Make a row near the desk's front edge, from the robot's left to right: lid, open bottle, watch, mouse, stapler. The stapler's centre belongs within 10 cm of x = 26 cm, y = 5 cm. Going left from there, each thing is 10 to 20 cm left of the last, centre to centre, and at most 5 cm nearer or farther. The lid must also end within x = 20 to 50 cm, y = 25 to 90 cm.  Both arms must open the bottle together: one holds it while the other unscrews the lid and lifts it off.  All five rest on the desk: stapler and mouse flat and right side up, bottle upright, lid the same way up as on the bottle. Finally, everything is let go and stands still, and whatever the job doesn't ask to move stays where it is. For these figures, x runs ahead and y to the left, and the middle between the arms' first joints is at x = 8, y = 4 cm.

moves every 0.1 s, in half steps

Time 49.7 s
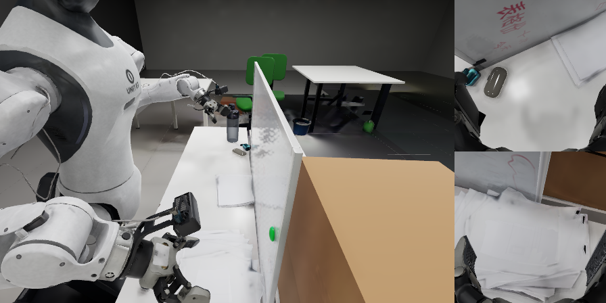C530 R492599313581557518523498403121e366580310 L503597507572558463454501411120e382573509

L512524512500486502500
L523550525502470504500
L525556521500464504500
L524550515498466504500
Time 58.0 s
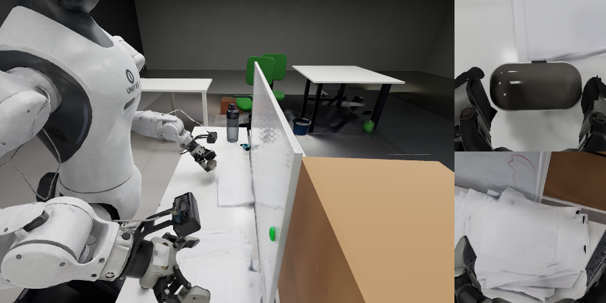C530 R492599313581557518523498403121e366580310 L487642470569572489484500401095e366578483

L464498441500526500490
L464500439500526500490
L462500435500528500490
L464500437500528500490
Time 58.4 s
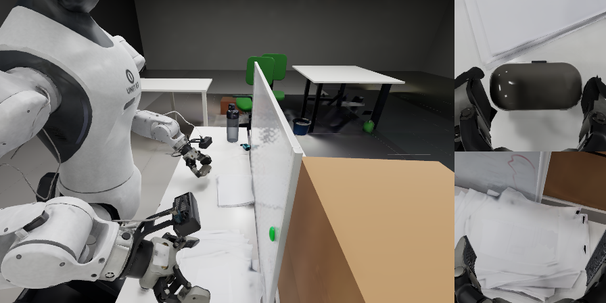C530 R492599313581557518523498403121e366580310 L480642458566571476465500406095e363574487

L464498439500526500490
L462498435500526500490
L460500431500528502490
L460502433500528502490
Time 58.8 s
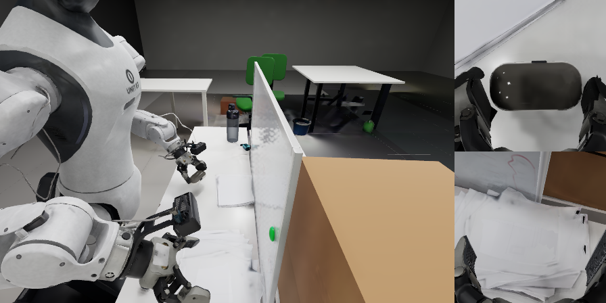C530 R492599313581557518523498403121e366580310 L472643445560572465448501414095e363571490

L462502433498526500490
L460502433498524500490
L471502453500516500490
L471510453500516500490
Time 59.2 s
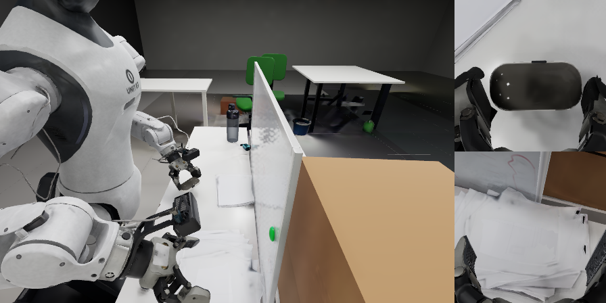C530 R492599313581557518523498403121e366580310 L466644434554572456437501422095e363571491

L468516443500520500490
L464520439498522500490
L475514455498516500490
L485524474500510500490
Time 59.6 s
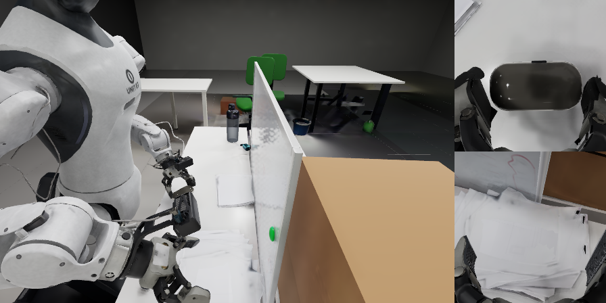C530 R492599313581557518523498403121e366580310 L460647424549572450428500431095e365572492

L491530482
L490530486
L494524488500502500490
L496518490
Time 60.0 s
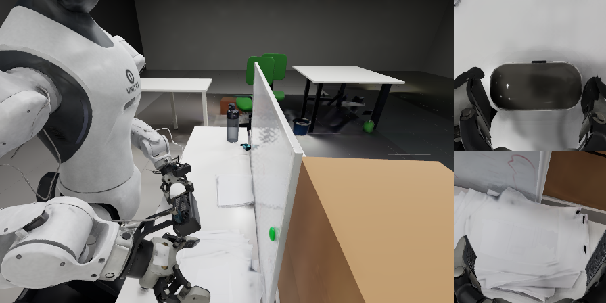C530 R492599313581557518523498403121e366580310 L458653422548572449427501432095e366574491

L498514490
L498512490498502500490
L498510492
L498510492
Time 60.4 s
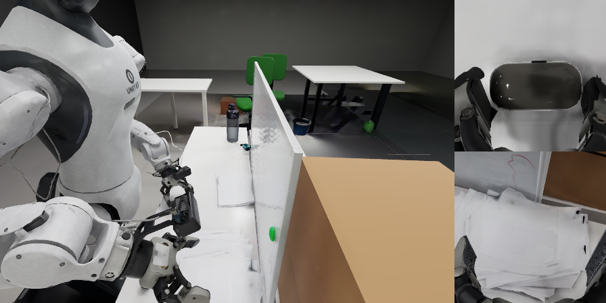C530 R492599313581557518523498403121e366580310 L458656421547572449426500433095e367575490

L498510492
L498508492
L500502496
L500500496
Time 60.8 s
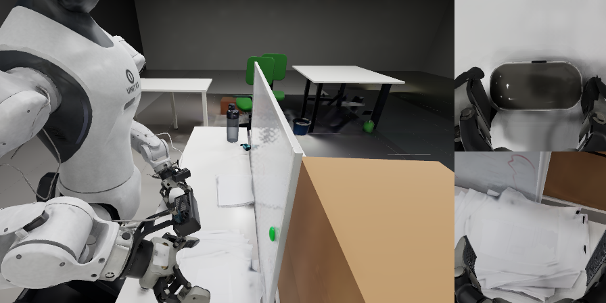C530 R492599313581557518523498403121e366580310 L457657420547572448426500433095e367576490

L502498496
L502498496
L502498496
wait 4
L500498500500502500526
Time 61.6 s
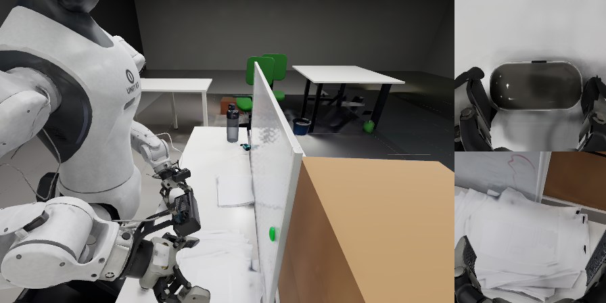C530 R492599313581557518523498403121e366580310 L457657420547571448426500433097e367576490

L500496500500502500526
L500496500500500500520
hold
hold
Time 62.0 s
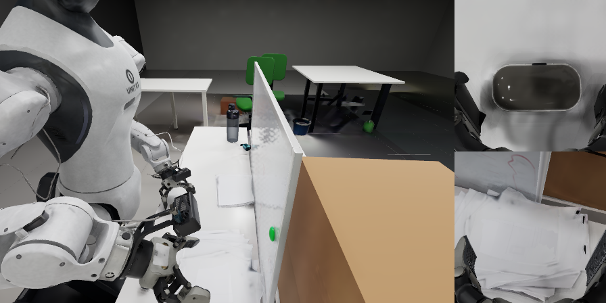C530 R492599313581557518523498403121e366580310 L458656419547571448426500433120e367576490

L496502502
L496502502
hold
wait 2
R490498500508502508500 L502470506
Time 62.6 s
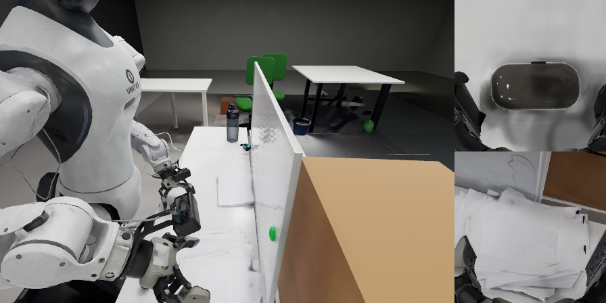C530 R492600313580558518523500403121e366580309 L457656420547572448426500433120e367575490

R482496501516504514500 L504440510
R488492498510502510500 L506448508
R490492500508502508500 L507456522504508502500
R488494502512504510500 L511452540510512508500
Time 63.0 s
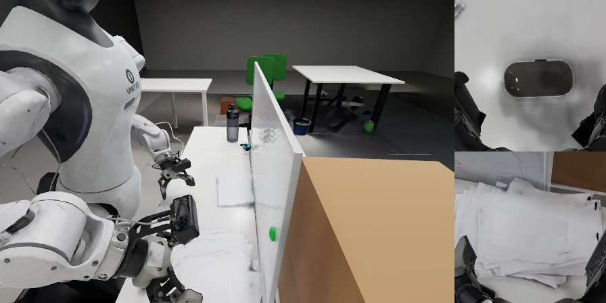C530 R489599313575563522520511403121e366579308 L458646423543574448424499435120e366572493

R488492502512502512500 L525442549512512506500
R494494498506502506500 L519460531506508502500
R494494498506502506500 L523466537508510500500
R488496502512504512500 L519466551514516506500
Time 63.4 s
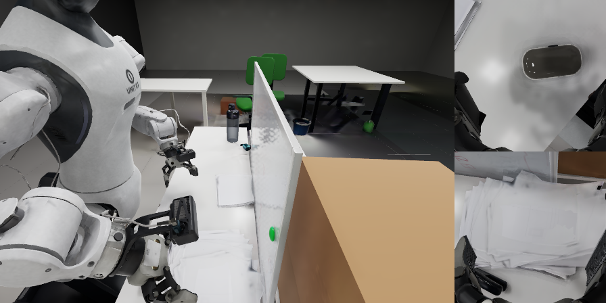C530 R486598314570566526517519403121e368579306 L460638431534579450419498442120e369572499

R488494502512504512500 L532456561516518504500
R494496500506502506500 L525470539510510500500
R492496502506504508500 L525474541512510500500
R486496506512504512500e501480474 L521470553514518508500
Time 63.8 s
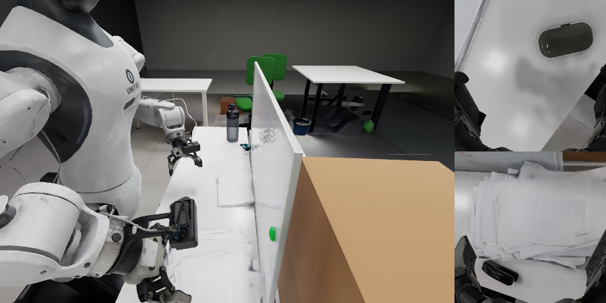C530 R484597315566569529513527405121e369579304 L463632440525585453413498451120e376572505

R488494508512504512500e501474468 L534464561516518504500
R486500506510504516500 L536466563518518503500
R486500510512504516500 L530466565520520503500
R490496508510504512500 L530472561520518503500e574452572
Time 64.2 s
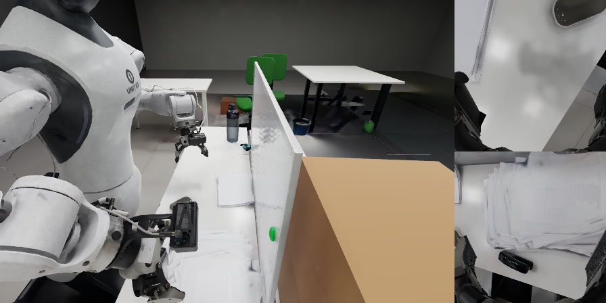C530 R481597317559574533506537407121e370575299 L467626452515591461407499463120e389570515

R490496510510504512500e499466466 L530472559518518503500e580436578
R488496514512506514500e499456458 L528470565520520503500
R486504510510504516500 L524474559520518503500
R488502514510504514500 L528472559520516503500e563428546
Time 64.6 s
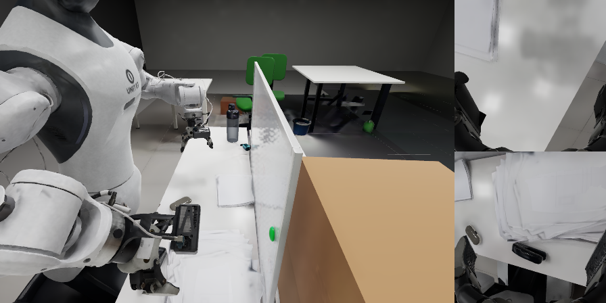C530 R479597320553576537499545411121e371569294 L471620463507595471403499475120e402558527

R489500518512506516500 L528470561520520503500e565410548
R489500520510504514500e507466470 L526474561520518501500
R491500522510504512500e505460468 L522472557518518501500
R487504524510506516500 L524470561520518501500e539426519
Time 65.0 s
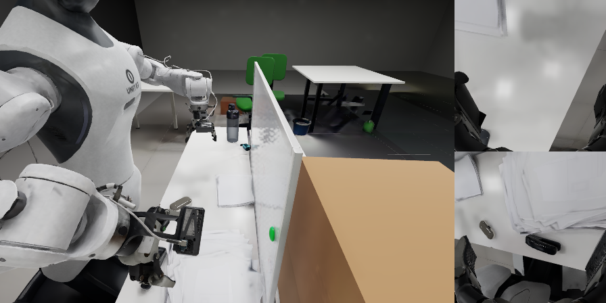C530 R477597324546578542489552415121e373565289 L475615475502599483401500488120e412544533

R491502524510506514500 L526472559518516501500e538424517
R493502528510504514500 L524470561518518501500
R493502532510504514500e517476476 L526468563518518499500
R493502532510504514500e515474476 L526468563518516499500
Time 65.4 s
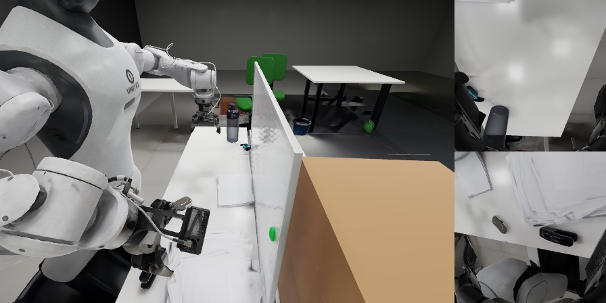C530 R476597329540579546480556420121e376562286 L480609487500600496400500502120e417532535

R491508532510504514500 L526468563518516499500e512456504
R493506534510504514500 L528468565518516497500e510434504
R495504536510504514500 L524466569518514493500
R499502522506502506500 L517478542510510500500
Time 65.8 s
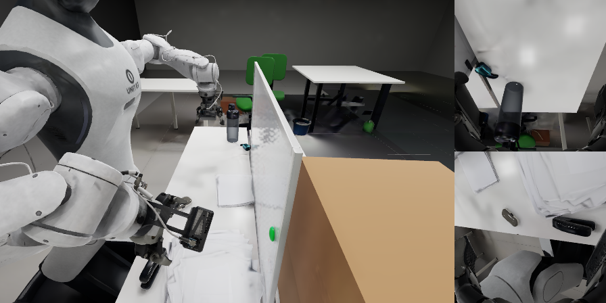C530 R474598336534580550472559425121e380561283 L484603499504600507401504511120e419518536

R500502508 L505492518506506506500e532424487
R499502518506502506500e512488488 L511494528506508506500e537414479
R497504536510506512500e524488485 L518486555508510502500
R495508540510504516500 L522478575512506500500
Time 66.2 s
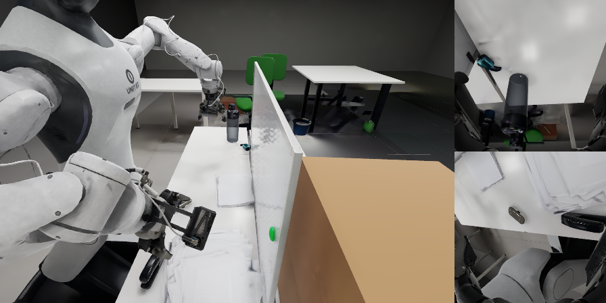C530 R474598341530579553465561429121e382560282 L487601506503599511402501517120e423502532

R497504528506502510500 L515482548508504500500e515438474
R501504526506502508500 L515484548e511450478
R499506538510504510500 L518486563
R499508544510504512500 L524482575
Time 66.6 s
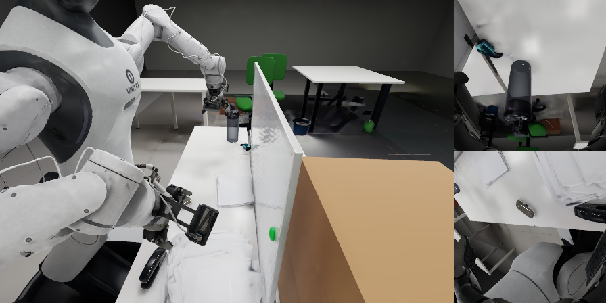C530 R473600348525578557459562433121e387561281 L491598517503599512402501519120e425493528

R501504530506502508500e524496493 L515486548e513466478
R503504530508502508500e526494493 L515490550e512476484
R501508538508504512500 L518492563
R501510548510504514500 L522490573
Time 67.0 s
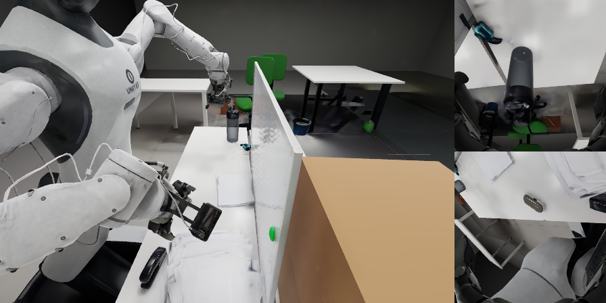C530 R473601355520577561452562438121e393561280 L495595529503599513402500520120e428490526

R501504534508502508500 L515494544e518486487
R503504532508504508500e530478485 L517496546e527480481
R503508542510504512500e543470481 L518496565
R499514546508502514500 L522498577
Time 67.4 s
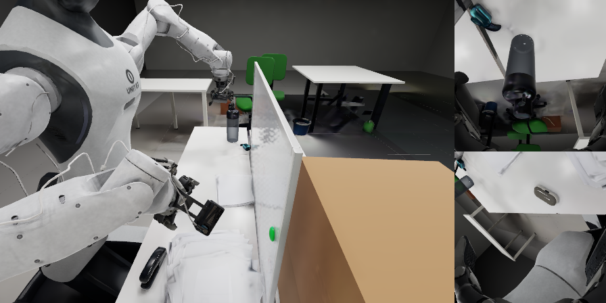C530 R474603364516574566445562444121e399560279 L499594539503599513402500519120e432488523

R501508530504502510500 L517498546e533488479
R503506534506502510500e534494497 L517500546e541486473
R503510542508504512500 L516500564
R503510550510504512500 L520502579
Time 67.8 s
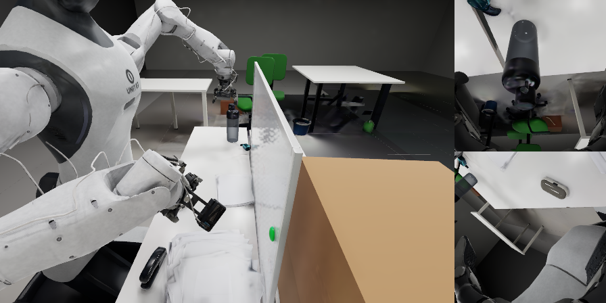C530 R474604372512571569438560449121e406560279 L503594550503599512402500519120e439488520

R501506534508502508500 L515500548e536506483
R501506536506502510500e532506507 L517500548e541510481
R503510548508504514500e540510511 L518502565
R503510552510502512500 L520502573
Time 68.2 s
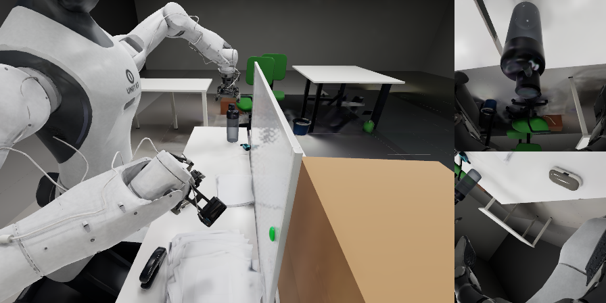C530 R474606381507568573432557454121e413563281 L507594561503599512402501519120e447492518

R503506536508500508500 L517502548
R501504530506502508500 L513502540
R503506528504502508500e524502507 L513500536
R501506528504500506500e526498505 L513500536
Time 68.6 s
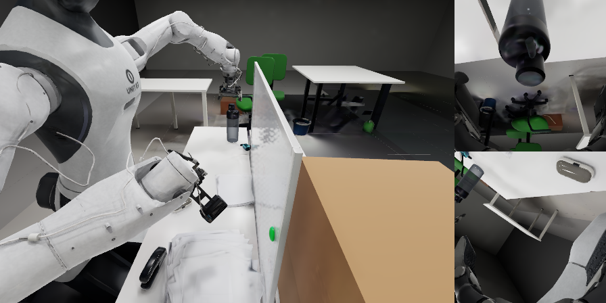C530 R474607387504565575428554457121e417566284 L510595569503599512402501519120e452499518

R503504520504502504500 L511500530
R501504518504502504500 L507500524
R500504516 L507500520
R498504514502500504500e520484497 L508500516
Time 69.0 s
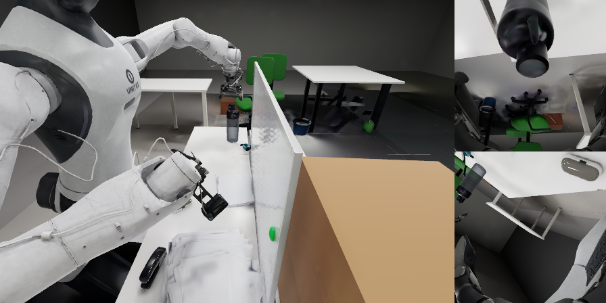C530 R475608391504564577426554459121e419567285 L511595574503599513402500518120e455504517

R498502510e522476491 L506500514
R504504502500500502500 L506500512
R502502506 L506498512
R500504510502500504500 L506498510
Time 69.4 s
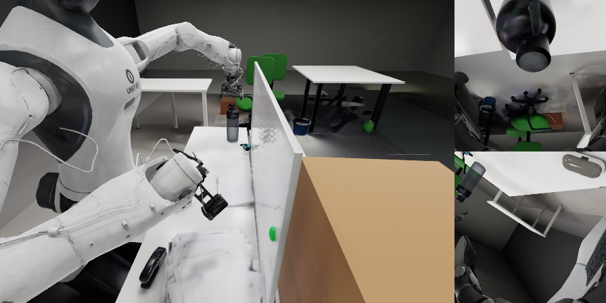C530 R475608392502563578425553460121e422564285 L512595576503599513402500519120e456507517

R500502508e514486496 L504500506
Re512482494
R502502496
hold
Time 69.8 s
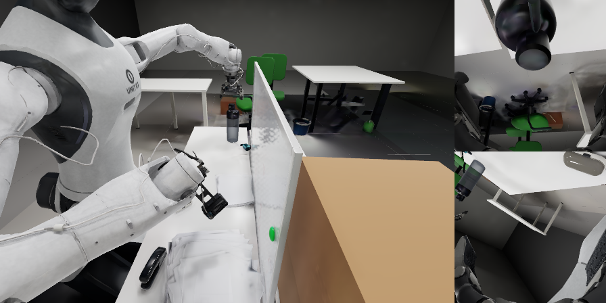C530 R475609393501563578425552460121e424563284 L512595577503599513402500519120e456508517

hold
hold
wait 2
L500516494500504500470
L500530490500508500470
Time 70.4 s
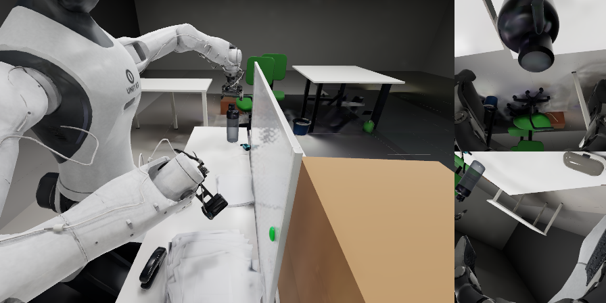C530 R475609393501563578425552460121e424563284 L513596576503599513402501521101e457509517

L498530488500506500481
L498526494
L498522498
L496520502
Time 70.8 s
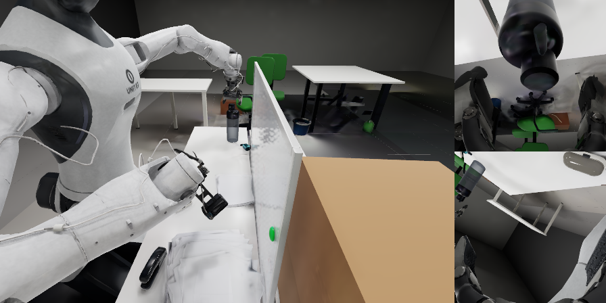C530 R475609393502563578425552460121e424563284 L513601574504599513403501523090e457510517

L496516504
L496514504
L496514504
L496514504
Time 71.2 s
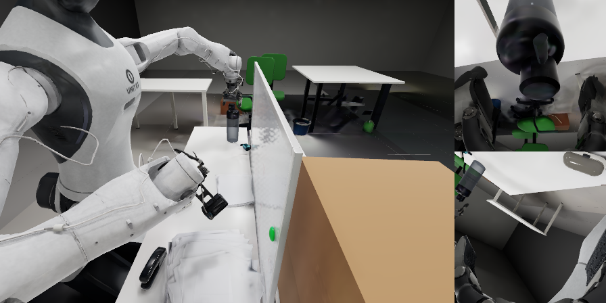C530 R475609393502563578425552460121e424563284 L513604574504599513403501523090e457512517

L496512504
L496508504
L496504504
L498500504
